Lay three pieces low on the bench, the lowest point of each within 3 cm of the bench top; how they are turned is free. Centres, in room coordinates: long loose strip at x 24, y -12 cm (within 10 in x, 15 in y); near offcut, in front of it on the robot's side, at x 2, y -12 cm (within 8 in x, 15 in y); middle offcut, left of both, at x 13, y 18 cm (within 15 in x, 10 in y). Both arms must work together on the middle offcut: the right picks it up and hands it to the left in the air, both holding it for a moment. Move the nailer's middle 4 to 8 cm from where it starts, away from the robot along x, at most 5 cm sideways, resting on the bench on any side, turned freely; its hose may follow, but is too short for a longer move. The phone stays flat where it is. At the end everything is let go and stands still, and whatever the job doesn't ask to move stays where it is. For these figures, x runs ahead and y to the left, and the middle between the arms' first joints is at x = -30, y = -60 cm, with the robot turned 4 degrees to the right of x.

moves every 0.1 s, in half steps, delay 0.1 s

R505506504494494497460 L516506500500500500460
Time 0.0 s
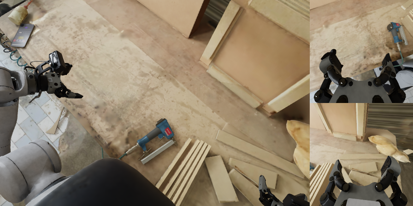C571 R606674242541527587590501457121e528694140 L427671333572561534543499410121e366672246

R509512507487488494460 L531512498499498503460
R517522513476480491460 L559522493498496504460e490488499
R522528517467476487478 L577528492498496504467e483480503
R530530520462472483490 L590540487497500506479
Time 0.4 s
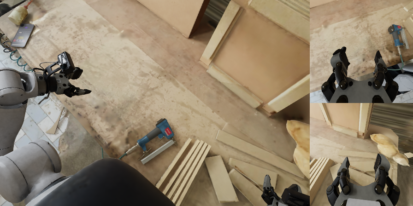C571 R607677244533536587594492468074e536690139 L435674333569562536547499411071e366672246

R531530521462468483500 L597540487497498506491
R533532520459468482500 L603536486498498504500e494494550
R534532519459468482500 L605534485498500504500e491486563
R535530521459468482500 L600542481495500507500
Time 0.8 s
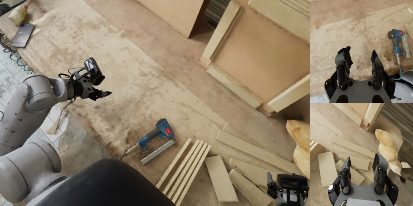C571 R612685248519557580597475495068e554680141 L454682332565566538550499414057e366671254

R535530521459468482500 L600540481497500506500
R534528522462468483500 L597540468497500506500
R534526522462470483500e558446559 L594542459495500507500
R533526525462470483500e558430556 L585542443496502509500
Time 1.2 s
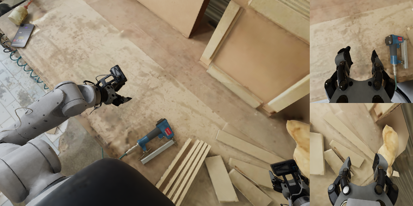C571 R618693252509577563590467527068e568669150 L473691328560570538554499416057e368670269

R535528521461468481500 L575544435496502509500
R537530520461468481500 L568542423493502509500
R544536511455466478500e555318570 L560540416493502509500
R552542506448464475500e538304608 L555540412493504509500
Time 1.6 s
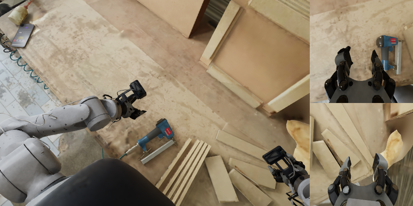C571 R620700259505588547579468553068e579652161 L487701315554576536555500417057e377673282

R566544501442460472500e517300652 L554540410493504509500e564530530
R580548495435456464500e487308695 L552540411493502509500e571532523
R603542486431452457500e455338728 L551540412493502509500
R618524480433456453500e434382724 L545534423494502506500
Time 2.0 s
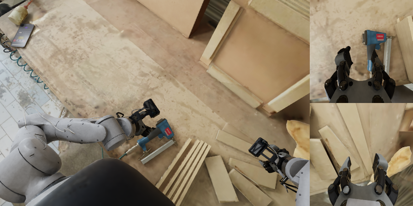C571 R616713265499595530565478573068e582634178 L497709298549581533555501417057e390680286

R628502481438458450500e419428710 L537528437496502505500
R613476492453466456500e425464665 L524520458
R579466509468476465500e438492613 L516512472497502502500
R534476515487488482500 L507506489
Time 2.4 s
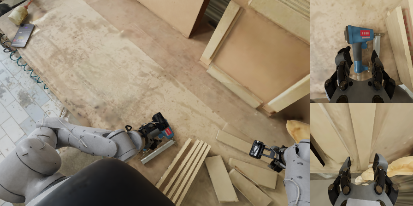C571 R630719263514599502545491589068e574625205 L503715287546583530554500416057e400686284

R504500502495496496500 L503500498
R502502496
hold
hold
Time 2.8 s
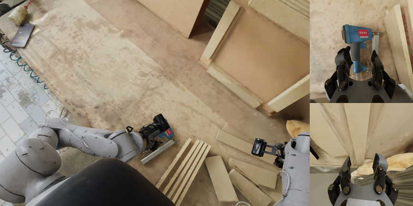C571 R632717264519598499541493591068e570625211 L503715286546584529554500416057e401686284

hold
R497510499501502502494 L496508498500496500500
R495520499503502505494 L489516497500494500500
R492536498504502507500 L483532494498492501500
R491544496504502507500 L476542495501490502500e471512450
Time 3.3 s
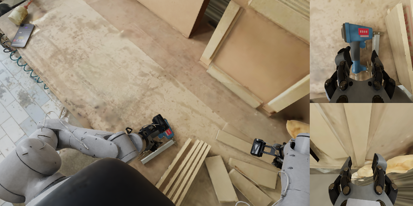C571 R631720264517599500542493590063e570627211 L502717286546583531557499418057e399687282

R492546498 L482544497501494502500e475516445
R497540499 L490542494
R498528501 L496530500
R498518501e489516513 L497520499
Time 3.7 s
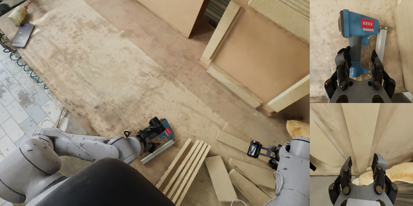C571 R630728263514599501543493590063e570632211 L500724285544583533560500420057e395689275

R499508503e491506512 L498510501e498508476
R505502497 L499504498e500508477
hold
hold
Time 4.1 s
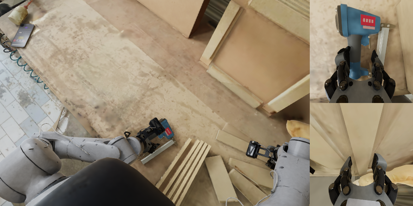C571 R630730263514599501543493590063e569634213 L500726285544584533560500420057e395689272

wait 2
R499502503
R498506501
R500508500
R500508500
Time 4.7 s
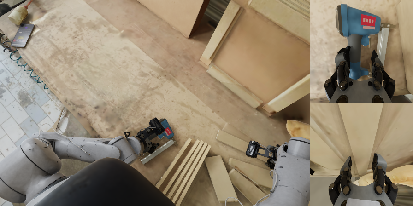C571 R630730263514599502543492590063e569635213 L500726285544584533560500420057e395689272

R500500500
R500500500
hold
hold
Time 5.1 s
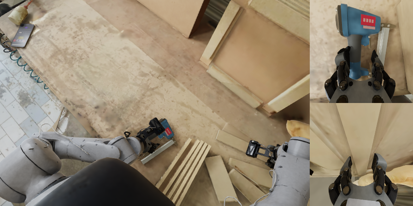C571 R630730264514599502543492590063e569636213 L500726285544584533560500420057e395689272

hold
hold
R499500498500500500460 L500500500500500500460
R499500498500500500460 L500500500500500500460
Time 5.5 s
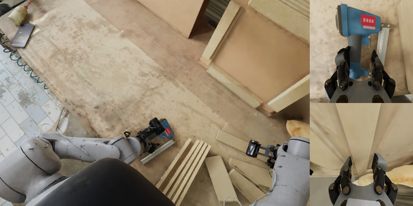C571 R630730264514599501543492590057e568636213 L500726285544584533560500420050e395689272

R500500500
R500500500500500500505 L500500500500500500515
R500500500500500500505 L500500500500500500515
L500500500500500500511
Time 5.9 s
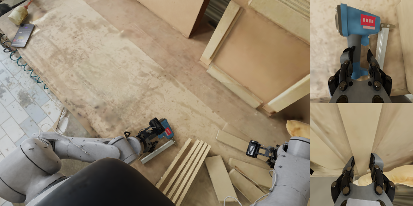C571 R630730264514599501543493590047e568635213 L500726285544584533560500420036e395690272

hold
hold
hold
R500498500500500500460 L500500500500500500460
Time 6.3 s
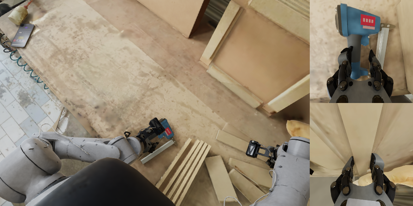C571 R630730264514599501543493590049e568635213 L500726285544584533560500420042e395690272

R500498500500500500460 L500500500500500500460
R500498500500500500460 L500500500500500500471
R501498502500500500460 L500500500500500500472e501504490
R501498502500500500460 L500500500500500500472e501504490
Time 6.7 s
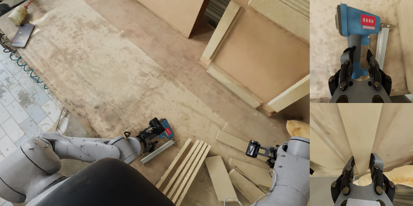C571 R630730264514599501543493590046e568635213 L500726285544584533560500420029e395690272

hold
hold
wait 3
R490490503 L500492500
R480480509 L500484500
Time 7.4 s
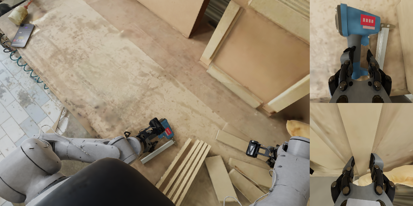C571 R630730264515599501543493590046e568634213 L499726285544584533560500420029e395690271

R456470519 L508474509
R440464524 L518464519e523510500
R435446512502502503490 L532468535e531512501
R443428498 L539476542503498494490
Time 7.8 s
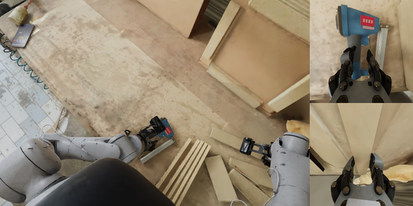C571 R621724266514599500544494590046e569622212 L500724287542585531559500419029e397691271

R460416484502504499490e486394476 L538486545
R467414475502506499490e479400473 L538488545
R481424472501506497490 L531494537
R482438478 L524502530
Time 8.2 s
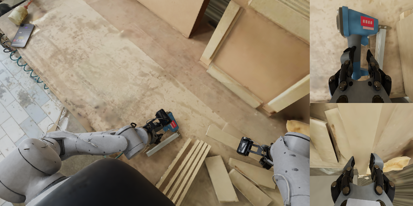C571 R613709262514599500547493588046e566604208 L506723294543585532560500420028e403692273

R490460483 L515504514
R494474490500502500490 L507504508e500494516
R497488495e485484506 L505500504e498494517
R499494498e487490510 L503498505
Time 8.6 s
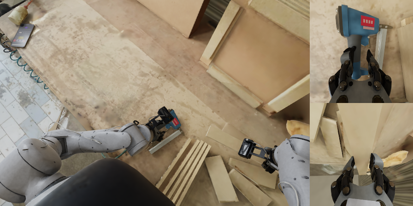C571 R610702260514599500548493587046e565596204 L508725296544584532560499420029e404692274

L502498503
L502498503
L502496503
L502496503
L502496503
L500498504
L502498503
L502498503
L502496503
L502496503
L502498503
L500498504
L502498503
L502498503
L502496503
L502496503
L502498503
L502498503
L502496503
L502496503
L502498503
L502498503
L502496503
L502496503500500500523
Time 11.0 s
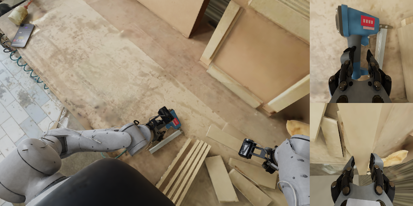C571 R610701259514599500548493587046e563595205 L509725297544584532560500420029e405692275

L502498503500500500523
L501498502502500499518
hold
hold
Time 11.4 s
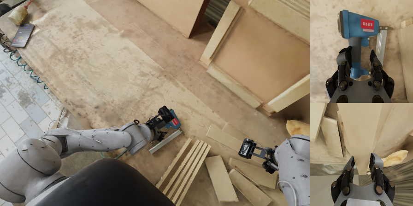C571 R610701259514599500548493587046e563595205 L509724297544584533560500420049e405691276

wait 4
L498478501
L498458501
R485500506 L506420506502512496500
R470498513 L506396510501522495500
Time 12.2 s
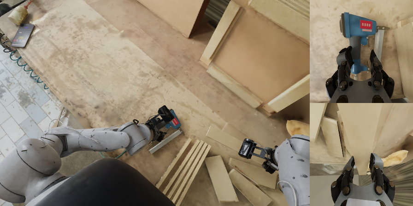C571 R610701260514599500549493587046e563595205 L508719296544584532558500419049e405690279

R447496520500502500490e464478526 L508388518504534491500e487428616
R430494527e456472528 L506390526510548489500
R421492528 L508414525507550489500
R416492531499500498490 L507438528507548489500
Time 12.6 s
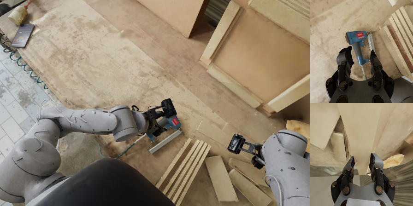C571 R599701264514599500551493586046e556591209 L510698297556581517531499405049e403679295

R410492536 L506458529506546490500e463442543
R409492535497500499490 L505466527506546490500e465436546
R409494535499500498490 L504472530507548491500
R412494535500500500490e467490515 L505474527505548493500
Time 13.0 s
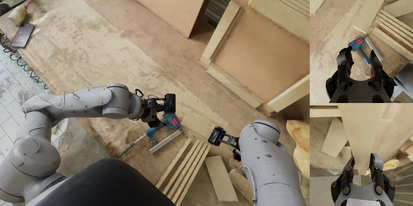C571 R581699271514599500552493585046e547587214 L511690301565576497493501400049e397670302

R411492534e477494511 L506478529504546491500
R409492535500502500490 L507480528506548490500
R420494530 L505484525505538493500
R438496525e491504508 L507486519501530495500
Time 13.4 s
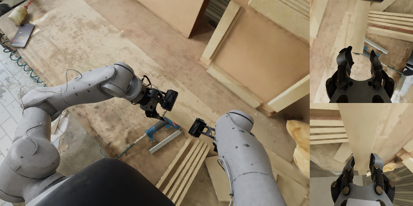C571 R563698277514599499554493584046e541585218 L512686305565572475458507409049e398665306

R461498516e513506499 L508492509500522496500e513480518
R468500512 L508494509501512497500e506480515
R485500506 L500498504502506499500
R495500503
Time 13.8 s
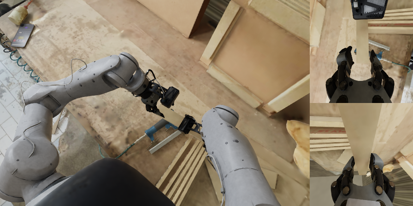C571 R555698280514599499553493584046e539586219 L513685306563570467446509416049e400662309

hold
hold
L505510497500500500527
L510518494500500500527
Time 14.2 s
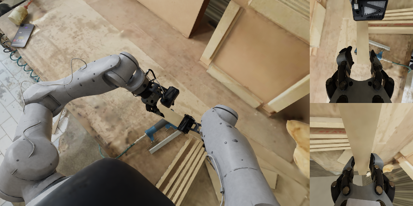C571 R555698280514599499553493584046e539586219 L513685307563570467446509416054e401663309

L520534483497500499516
L527546479
L526546478
L526540480
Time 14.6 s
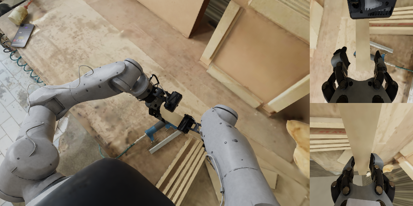C571 R555698280514599499553493584046e539586219 L517692304563570467446509416075e403666308

L517526485e512504500
L512518488e505496504
L504508500
hold
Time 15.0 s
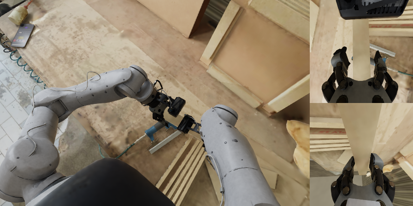C571 R555698280514599499553493584046e539586219 L520697302563570466446508416075e405668307

hold
hold
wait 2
L502500499500500500460
L502500499500500500460
